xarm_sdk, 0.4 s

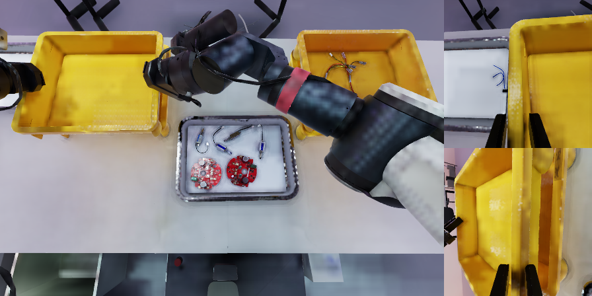R 432 183 153, 22 72 -65, 2 -67 -74, 14. L 460 511 151, 63 9 -77, 3 -99 -10, 21. Camera 130 17 611, 29 -1 -96, 1 -100 1
right.set_servo_cartesian([432.2, 182.9, 152.7, -131.6, -9.6, -8.8])
right.set_gripper_position(260)
left.set_servo_cartesian([459.8, 511.1, 150.6, -172.8, -39.4, -2.9])
left.set_gripper_position(397)

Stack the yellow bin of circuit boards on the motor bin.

right.set_servo_cartesian([463.6, 184.8, 136.5, -131.3, -9.7, -9.0])
right.set_gripper_position(0)
left.set_servo_cartesian([493.7, 512.4, 135.2, -172.2, -39.8, -2.8])
left.set_gripper_position(0)
